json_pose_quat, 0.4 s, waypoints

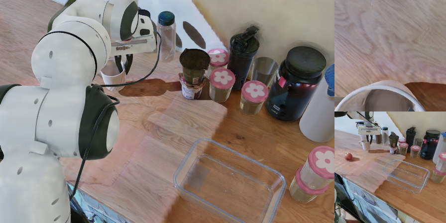R 635 249 90, -7 6 -100, 68 -73 -9, 6. Camera 41 -239 882, 52 28 -81, 48 -88 0
{"arm": {"position": [0.635, 0.249, 0.090], "rotation": [0.041, -0.929, -0.368, 0.020], "gripper": 0.006}}

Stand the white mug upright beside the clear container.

{"arm": {"position": [0.553, 0.117, 0.088], "rotation": [0.042, -0.928, -0.369, 0.018], "gripper": 0.000}}
